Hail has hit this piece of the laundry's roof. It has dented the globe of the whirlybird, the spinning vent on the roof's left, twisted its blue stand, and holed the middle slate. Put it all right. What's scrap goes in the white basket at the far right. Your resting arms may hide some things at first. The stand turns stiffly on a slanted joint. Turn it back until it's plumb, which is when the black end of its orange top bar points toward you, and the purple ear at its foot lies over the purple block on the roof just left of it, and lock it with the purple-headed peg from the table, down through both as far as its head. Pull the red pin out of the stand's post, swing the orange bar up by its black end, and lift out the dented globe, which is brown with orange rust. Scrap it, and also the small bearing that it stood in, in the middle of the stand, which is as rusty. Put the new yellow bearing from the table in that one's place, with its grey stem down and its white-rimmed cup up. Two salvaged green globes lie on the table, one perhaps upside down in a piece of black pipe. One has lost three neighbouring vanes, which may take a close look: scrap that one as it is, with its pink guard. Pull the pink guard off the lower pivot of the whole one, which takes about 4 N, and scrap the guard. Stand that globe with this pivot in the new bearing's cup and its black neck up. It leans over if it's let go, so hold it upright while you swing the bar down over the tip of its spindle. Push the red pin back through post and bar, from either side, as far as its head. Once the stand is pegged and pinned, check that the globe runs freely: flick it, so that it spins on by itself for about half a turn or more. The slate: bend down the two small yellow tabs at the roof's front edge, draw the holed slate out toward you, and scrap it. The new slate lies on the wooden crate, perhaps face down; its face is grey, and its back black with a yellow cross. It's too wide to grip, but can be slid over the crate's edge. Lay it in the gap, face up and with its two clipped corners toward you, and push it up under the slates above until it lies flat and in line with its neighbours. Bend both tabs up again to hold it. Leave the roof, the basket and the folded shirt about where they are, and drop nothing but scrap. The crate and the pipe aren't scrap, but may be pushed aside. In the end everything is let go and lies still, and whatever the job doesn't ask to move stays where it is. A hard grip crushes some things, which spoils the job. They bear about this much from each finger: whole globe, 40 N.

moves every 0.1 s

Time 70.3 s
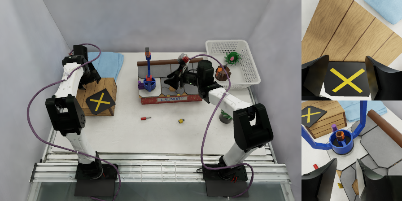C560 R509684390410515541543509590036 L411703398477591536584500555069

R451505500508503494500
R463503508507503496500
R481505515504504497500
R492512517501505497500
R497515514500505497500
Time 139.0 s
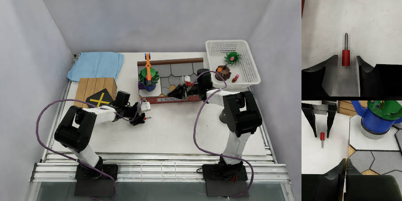C560 R514706381401511496494479598003 L483735361574565516522499402035

R500500501509501500498 L500501501500500500471
R500499501518501501498 L500501501500500500471
R499500499527501501498 L500500501500500500480
R499500498533501501498 L500500501500500500494
R499500498535501501498 L500500500499500500494
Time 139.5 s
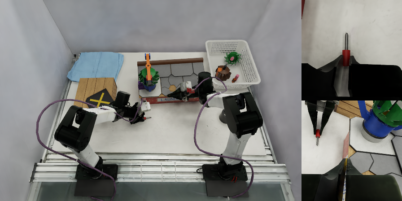C560 R515706379400509498494460591003 L483735361574565517522500402013

R500499498535502501498 L500500500499500500494
R500499499535502501498 L496486496500503500490
R500500499535502501498 L493472493500505500490
R500499499535503501498 L486445493507511498490
R500500499535502502498 L481418498515516495490
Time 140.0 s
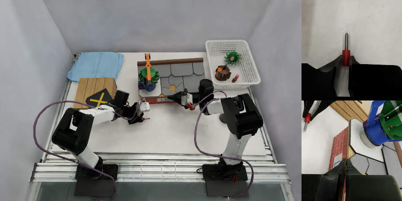C560 R515708377400508502496428570003 L480730360573566514519501402013

R500500500535502502498 L480397509523518491490
R499500499536501502498 L482391511525519489490
R499500499536501502498 L485397510522517490490
R499500499536501502498 L486403509520515491490
R500500500535501502498 L489407510519511494490
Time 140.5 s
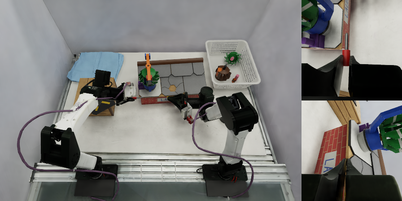C560 R515709376400505505497409542003 L473696371581554522508528404013

R500501499534501502498 L491408511519507496490
R500502500527501502498 L499422508515503498490
R499504500520501501498 L504436505512500500490
R499502500513501501498 L514461499506501500490
R499501501508501500498 L520476497503501501490
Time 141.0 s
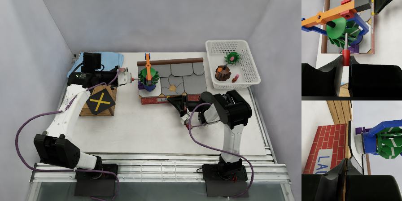C560 R515711375400502505499401515003 L473667378583546532506549413013

R500501501505501500498 L517488495
R500500501503501500498 L508492498
R500500501503501500498 L500492501
L498491502
L498491501
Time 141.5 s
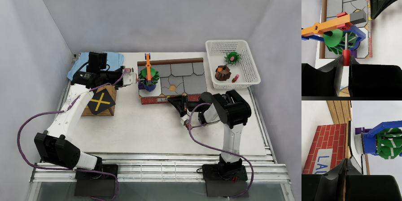C560 R515711375400502505499401512003 L478666377583547530504549413013

L499491501
L499494500
L499497499
hold
L499501498
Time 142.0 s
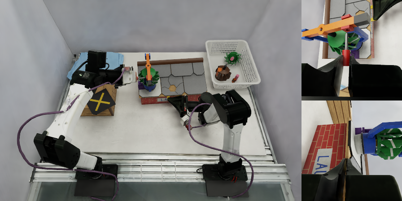C560 R515711375400502506499401511003 L478664377583546531504550413013

L499501499
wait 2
L501501500
L502502501500499500490
L502502501
L502502501
L503501500
L503501500
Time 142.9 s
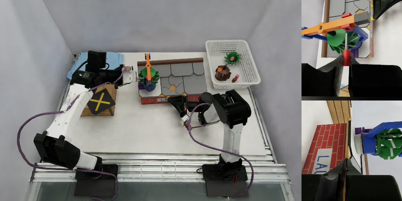C560 R515711375400502506499401511003 L477664377583547531505549413013

L504501500
L505501500
L505501499
L504501499
L503501500
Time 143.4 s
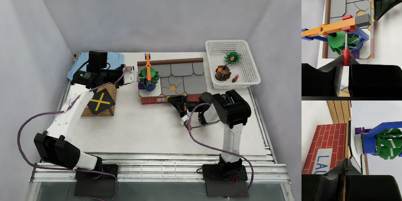C560 R515711375400502506499401511003 L478664378583546532506549413013

L504502500
L504502499
L503502499
L504502499
L506502500
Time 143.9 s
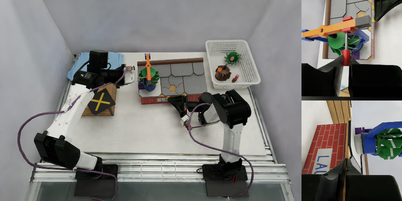C560 R515711375400502506499401511003 L479664378583546532506550413013

L506502500
L504502500
L504502500
L504501500
L504501500
L504501500
L504501499
L504501499
L504501499
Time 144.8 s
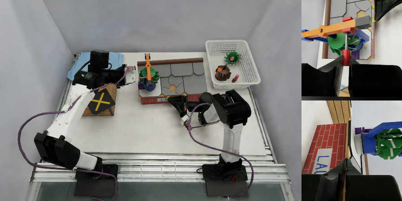C560 R515711375400502506499401511003 L479665378582547533506549413013

L504501499
L503501499
L503501499
L496500499500500500490
L489500500
L490500499
L491500499
L492501496
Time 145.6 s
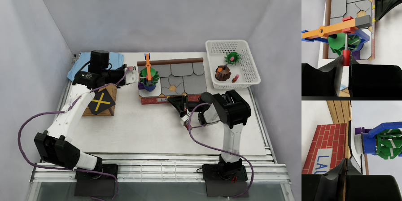C560 R515711375400502506499401511003 L479665378582547533506550414013

L491501493
L491501493
L491497494
L492494495
L492493495
L492493495
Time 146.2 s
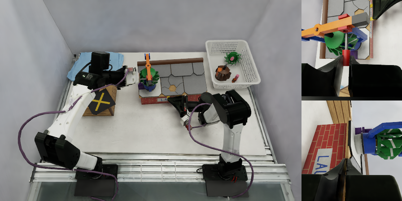C560 R515711375400502506499401511003 L479667378582548532505549413013

L492493495
L492494495
L495497496
L498501497
L500503499
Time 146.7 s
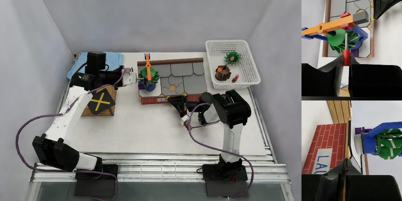C560 R515711375400502506499401511003 L477664376582546533506550414013

L500503500
hold
hold
hold
hold
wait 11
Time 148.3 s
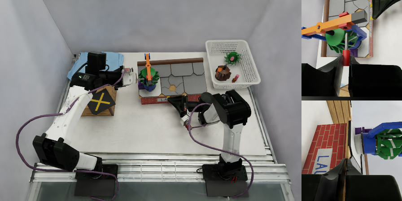C560 R515711375400502506499401511003 L477665376582547532506549413013

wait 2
L503499501
L506499501
L506498501
L506498501
L504498501
L504498501
L503498500
L505498500501500499490
L506498501
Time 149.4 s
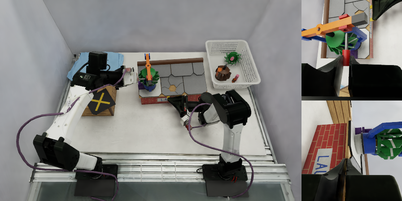C560 R515711375400502506499401511003 L478665376583546532506550413013

L504499501
L502500501
L502502501
L503502501
L502502501
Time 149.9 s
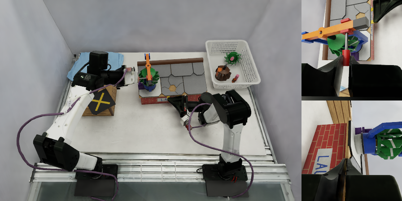C560 R515711375400502506499401511003 L480664377583545532506550414013

L501503501
L503502501
L505502501
L505502501
L504501501
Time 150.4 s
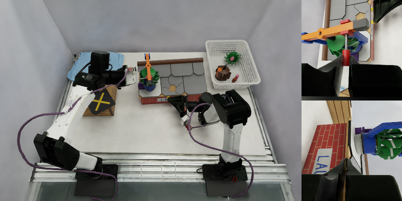C560 R515711375400502506499401511003 L480664377583546532506550414013

L502501500
hold
hold
L506500501500499500490
L510500502499498500490
L514500503
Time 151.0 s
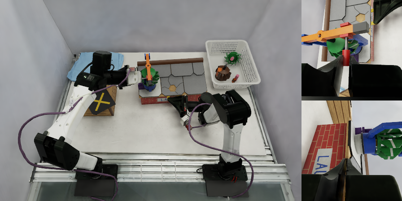C560 R515711375400502506499401511003 L483665377583546533506550414013

L515500503
L514497502500500499490
L514495501501501499490
L516491499502504497490
L519487497503505496490
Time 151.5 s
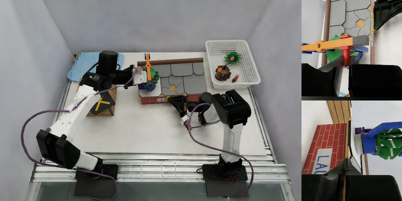C560 R515711375400502506499401511003 L487665377583545532506550414013

L515487497503505497490
L515488497503505497490
L506494499501502499490
L498500501500499501490
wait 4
R500500500
R500500499 L500500500500500500490
R500500499500500500526 L500500500500500500531
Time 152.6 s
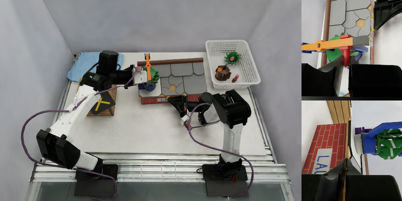C560 R515711375400502506499401511003 L487665377583546533507550413013

R500500499500500500526 L500500500500500500531
R500501498500499500522 L500500499500500500527
R498505491497494499500
R497507489496493499500
R497507489496493499500
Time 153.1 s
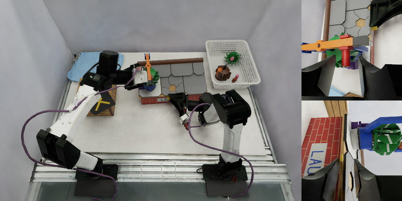C560 R515709378401501512500400507027 L487665378583546533507550414043

R497507490496494499500
R499508483494498497500 L492496494499501500500
R501509476492502496500 L484493488499502500500
R503510466485508490500 L476488483498503500500
R502504462482513485500 L470481480499504499500
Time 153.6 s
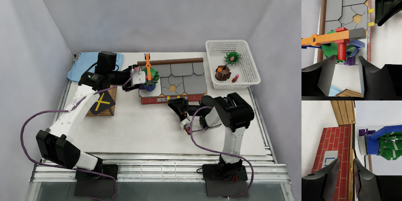C560 R515712369401506510495402517027 L484667376581549531506546412043

R506500470477517479516 L472484494493505495500
R511505479471520474516 L477493507486506493500
R520512494463522472511 L478513536476500486500
R524517503457523472500 L478537558468494481500
R527504515455523475500 L484547564467487478500
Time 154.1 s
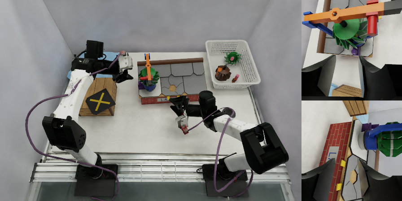C560 R516702364407528523482409539043 L474667388584547527513532406043

R530492518454524479500 L492539564472483478500
R530487520453523484500 L508517551484485481460
R531488521452524487500 L518504542492488484460
R527501522450522489500 L522498529497494489470
R523511521450520491500 L525501520499498492500
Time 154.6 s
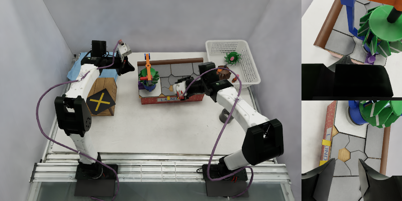C560 R524688381420554526487441580043 L474682408585541532535501406000

R513527513455516492500 L519503511499500496500
R505537506460512493500 L511499507
R498541496470507494500 L502495506
R494537494479504496500 L499494506503499499500
R495522494488502497500 L498494505503499499500
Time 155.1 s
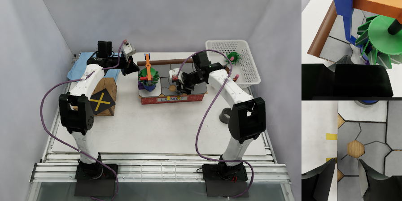C560 R525699385427567512494476597043 L479684408587539531534498406000

R494509496494500499500 L498495505
R496503497497500499500 L498496504
R497501499 L498497502
R497501500 L498498501
R497501500 L498498501
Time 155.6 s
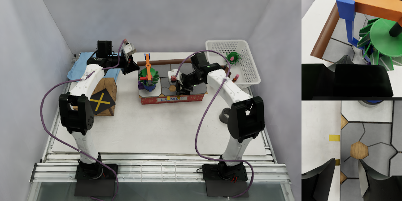C560 R525700384427568510494479598043 L479683409587538532534500406000

R497502500 L498499500
R498502500 L498499500
R500502500 L498499500
hold
hold
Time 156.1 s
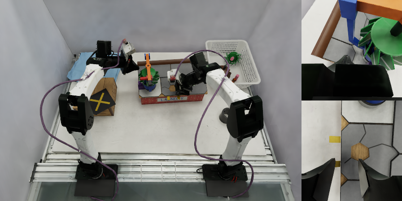C560 R524701384427568509494480598043 L479683410587538532535500406000

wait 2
L504498489
L508497479501499500500
L512497455
L517495433501499500500
L517489420
L514487418504501499500
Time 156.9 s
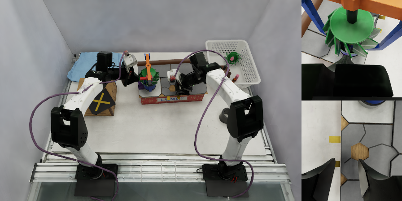C560 R524701384427568509494480598043 L481684393586540532536497407000

L505492428503501499500
L499500437
L497506454
L499509465
L501509479
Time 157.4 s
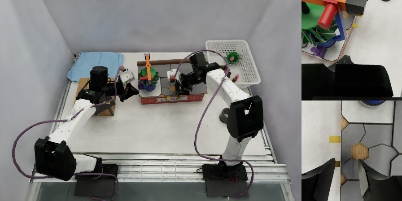C560 R524701384427568509494480598043 L480679370587536534536502407000

L502511487497501501500
L502512491497501501500
L502513492497501501500
L502513492497501501500
L502511492497501501500
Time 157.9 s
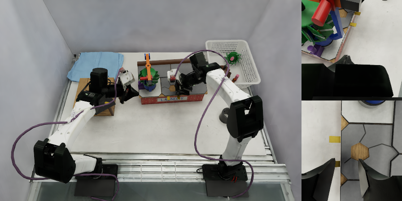C560 R524701384427568509494480598043 L480681368587537533536501407000

L502508494
L502503496
L501501498
hold
hold
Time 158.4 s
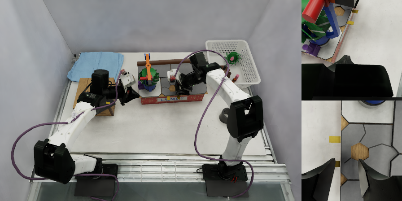C560 R524701384427568509494480598043 L480682367587538532535500406000

hold
hold
hold
hold
hold
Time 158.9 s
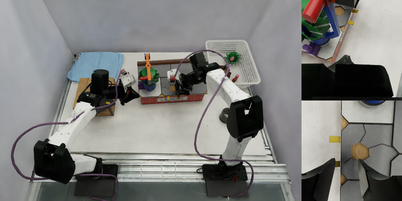C560 R524701384427568509494480598043 L480682367587538532535500406000

hold
hold
hold
hold
hold
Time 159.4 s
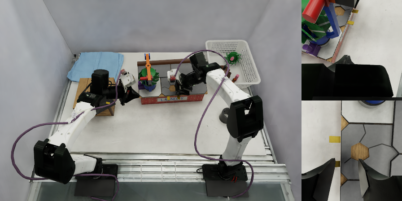C560 R524701384427568509494480598043 L480682367587538532535500406000

hold
hold
hold
hold
hold
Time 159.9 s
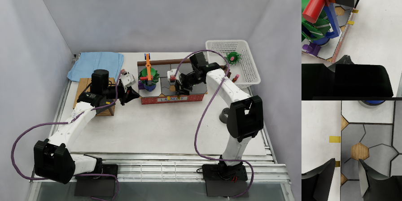C560 R524701384427568509494480598043 L480682367587538532535500406000

hold
hold
hold
hold
hold
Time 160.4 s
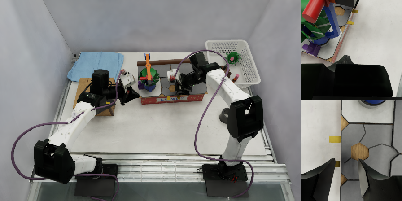C560 R524701384427568509494480598043 L480682367587538532535500406000

R495508502 L491498488490496500538
R490516504501501501500 L482495477481491500538
R488520504 L466488471473483498530
R488525502 L453479472470476496500
R490527498498500499500 L444476481470470494500
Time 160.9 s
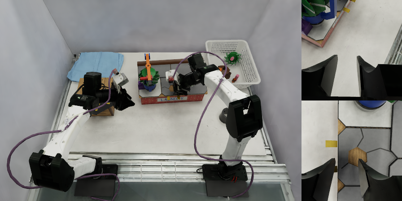C560 R522703386426567511495478597043 L473681360583544534546481413037

R492526498497500499500 L443480486471468493500
R495521498497501499500 L445490489471468491500
R497517497 L447495491472469489500
R498514496 L448499494473469486500
R498513495 L450498496476470483500
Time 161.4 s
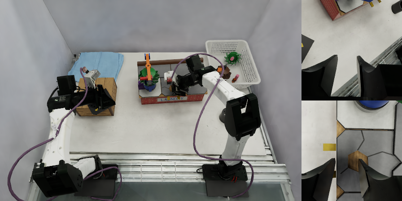C560 R520706386426567511495478598043 L448679358566553553575450457037

R499514495 L451502500478472480500
R499512495 L452505503480474477500
R500507498499500499467 L452514506482476473500
R500503500500500499467 L451519507484478470500
R500503499500500499476 L453531507488481466500
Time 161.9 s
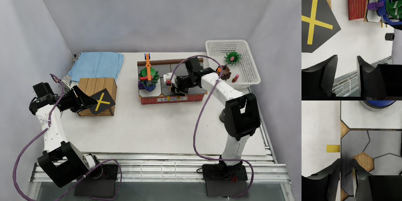C560 R520708385427567510495481598022 L425686360556554563568427503037

R500503501501500499489 L455543506490483462500
R500503501501500499489 L465551503495487462500
R500503501501500499489 L471551503500489464500
R500503501 L482539503504493472500
R500503501 L488529502506495479500
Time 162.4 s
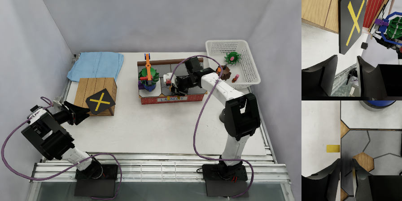C560 R520708385427567510495481598021 L413709359563540566528409529037

R500503495 L493510503508497488500
R501504488 L496499504509498493500
R501504481 L497493504508499496500
R501505473 L498492503507499497500
R502503464496500498490 L498493502506499496500
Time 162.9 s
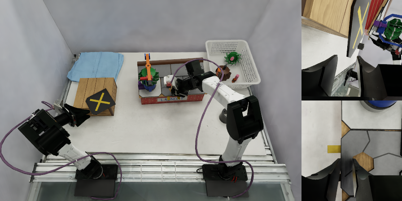C560 R519709384426566515496475597022 L412712360564536568523407527037

R503502457494500497490 L498493502506499496500
R504493451492499498490 L498494501505499496500
R504486446490499498490 L499496501503499497500
R504479450491498498490 L500497501
R503472461495499500490 L500498500
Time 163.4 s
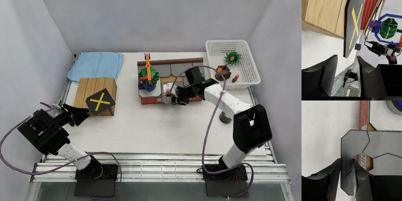C560 R520708370428569510495480598022 L411710360564530570520405523037

R502473476
R502478485
R502484491
R502487493
R502487494
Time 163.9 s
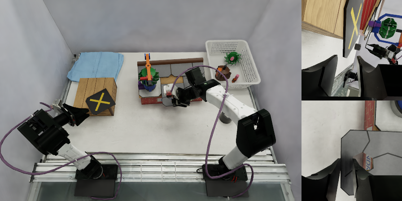C560 R520705367428569509495482598022 L411710360564530570520405522037

R501486495
R501487496
R500489497
R499493499
R499497500
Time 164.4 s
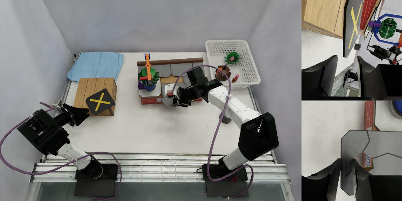C560 R521702365428568510495480598022 L411710360564530570520405522037

R499499501
R499499501
R498499501
R498499501
R498499501
R499499502
R499499502
R499499502
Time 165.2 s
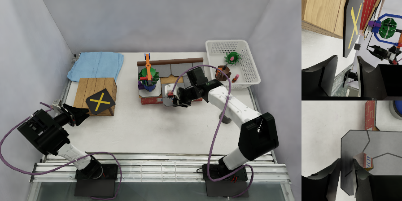C560 R520702365427568510495481598022 L411710360565530570520405522037

R499499502
R500499502
R500499502
R500499502
R499499502
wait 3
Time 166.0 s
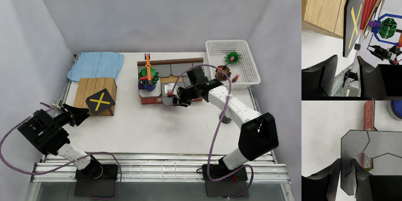C560 R520701365427568510495480598022 L411710360564530570520405523037

R500502500
R500502500
R512497505497507500490 L505504509
R524492510493513501490 L511507517499499500500
R543481520490524502490 L516509518500500500500
R558472527489532504490 L520508514501502501500
R565469531489536505490 L511500510503501503500
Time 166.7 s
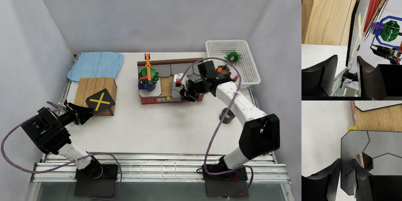C560 R533696374429567522519487597022 L416714364566531569518405526037

R566469529490537506490 L505497506503500503500
R564472530491538507490 L503496503503500503500
R563477533492538507490 L505497501502500502500
R563485539493540506490 L506497499
R564493547493541505490 L506497499
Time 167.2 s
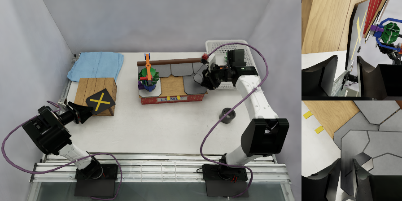C560 R556686386438563546558498581022 L415714365564531570518405525037

R564504555493542505490 L504497499502501502462
R565509561494543505490 L503498501502501501462
R564514564495544505490 L502500500501501500477
R562515566497544504490 L502503499499500500492
R559519566498544504490 L501503499498500500492
